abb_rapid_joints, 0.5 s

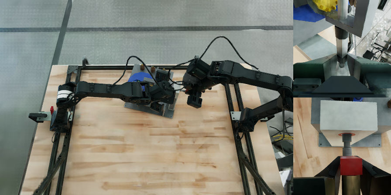R joints -21 79 71 -57 0 -8, 115 -164 199, 15 40 -91, 97 -24 5, 17. L joints 5 118 100 -30 -33 42, 136 -69 199, 58 -54 -61, 64 -16 75, 17. Camera -310 19 1023, 43 1 -90, 0 -100 -1
T_ROB_R: MoveAbsJ [-20.8,78.9,70.8,-57.4,-0.2,-8.2], vmax, fine, tool0;
T_ROB_R: g_MoveTo 17.0;
T_ROB_L: MoveAbsJ [4.8,118.3,100.4,-29.7,-32.6,42.0], vmax, fine, tool0;
T_ROB_L: g_MoveTo 16.8;

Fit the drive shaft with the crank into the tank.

T_ROB_R: MoveAbsJ [-20.6,81.4,72.6,-56.7,-0.3,-8.1], vmax, fine, tool0;
T_ROB_R: g_MoveTo 0.0;
T_ROB_L: g_MoveTo 0.0;
